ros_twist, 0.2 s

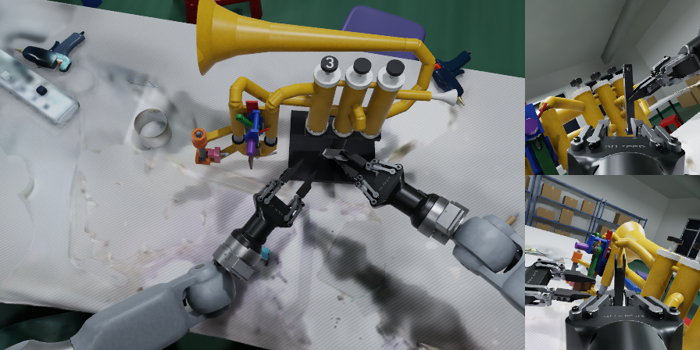R 512 -5 269, 46 88 -10, 85 -41 32, 15. L 485 54 243, 85 -47 24, -32 -82 -48, 34. Camera 95 58 1046, 41 9 -91, 21 -98 0

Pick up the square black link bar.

right_twist: {linear: {x: 0.011, y: 0.022, z: 0.011}, angular: {x: 0.20, y: 0.06, z: -0.09}}
right_gripper: {position: 0.000}
left_twist: {linear: {x: 0.022, y: -0.011, z: 0.009}, angular: {x: 0.00, y: 0.00, z: 0.00}}
left_gripper: {position: 0.034}
